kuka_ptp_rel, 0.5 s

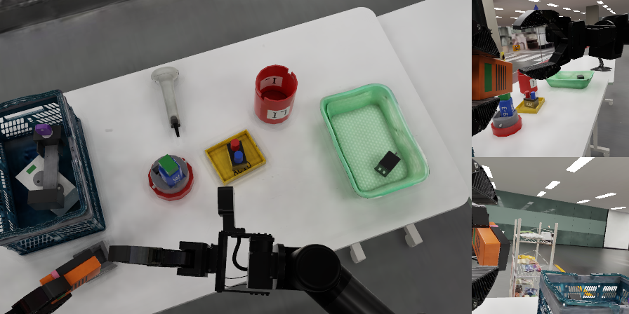R joints 6 -17 24 -114 -98 39 -5, 349 114 284, 41 91 -4, 9 -9 -99, 73. L joints -109 91 -142 -107 -52 -36 33, 328 222 267, 33 -90 -29, -3 30 -95, 48. Camera 129 -21 1166, 34 -12 -93, -34 -94 0

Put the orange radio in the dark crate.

R: PTP_REL {A1 0.32, A2 -1.03, A3 4.30, A4 1.30, A5 -3.07, A6 -4.30, A7 5.03}
R: GRIP(74.0)
L: PTP_REL {A1 2.06, A2 0.11, A3 -2.41, A4 0.93, A5 -2.01, A6 3.37, A7 12.34}
L: GRIP(3.6)
